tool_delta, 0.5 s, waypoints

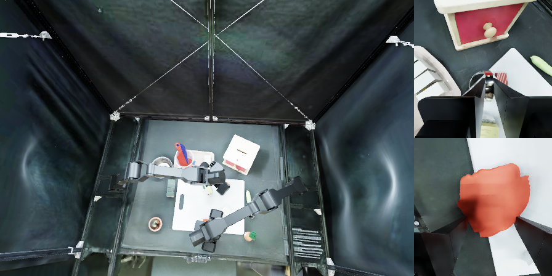R 13 1224 30, 0 100 0, 26 0 97, 65. L 49 1166 282, 48 84 24, 66 -16 -74, 9. Camera 1243, -1 92 40, 100 1 0

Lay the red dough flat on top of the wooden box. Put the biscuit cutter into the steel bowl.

R500500494500500500495 L505501491500500500494
